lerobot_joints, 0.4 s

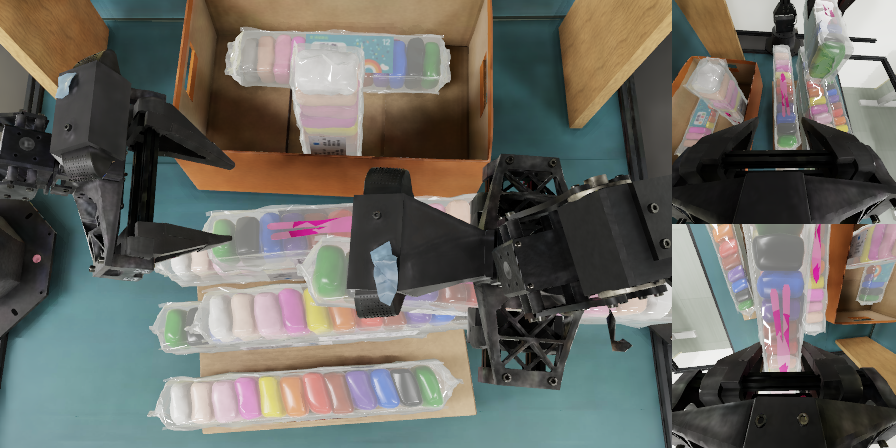R joints 15 -1 -14 -5 103 17, -74 -132 321, 7 6 -100, 100 -7 7, 39. L joints 1 -29 34 -1 28 -2, 3 91 295, 0 -83 -56, -100 -3 4, 64. Camera -157 -17 795, 27 1 -96, 1 -100 -1
{"right_j1.pos": 15.1, "right_j2.pos": -1.4, "right_j3.pos": -13.7, "right_j4.pos": -4.7, "right_j5.pos": 103.0, "right_j6.pos": 17.4, "right_grip.pos": 61, "left_j1.pos": 0.5, "left_j2.pos": -28.5, "left_j3.pos": 33.8, "left_j4.pos": -1.0, "left_j5.pos": 28.4, "left_j6.pos": -1.7, "left_grip.pos": 100}

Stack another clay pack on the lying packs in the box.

{"right_j1.pos": 9.0, "right_j2.pos": -7.0, "right_j3.pos": -5.9, "right_j4.pos": -6.8, "right_j5.pos": 103.3, "right_j6.pos": 14.4, "right_grip.pos": 0, "left_j1.pos": 0.8, "left_j2.pos": -20.8, "left_j3.pos": 22.2, "left_j4.pos": -1.2, "left_j5.pos": 40.8, "left_j6.pos": -2.0, "left_grip.pos": 100}
